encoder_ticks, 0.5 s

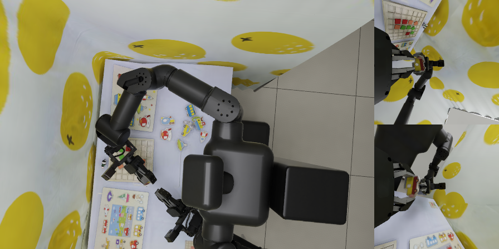R joints -79 -26 102 -88 -89 36 64, 262 73 233, -73 67 -16, 47 31 -83, 58. L joints 59 21 -3 -132 60 -2 -39, 216 117 223, 76 -62 18, -47 -35 81, 21. Camera 129 -119 1473, 0 -5 -100, -100 -10 0
1154,1753,3211,1048,1033,2461,2777,58,2722,2288,2013,547,2725,2022,1603,21

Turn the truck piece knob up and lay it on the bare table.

1169,1759,3205,1059,1036,2440,2793,44,2701,2297,1996,552,2739,2021,1610,20
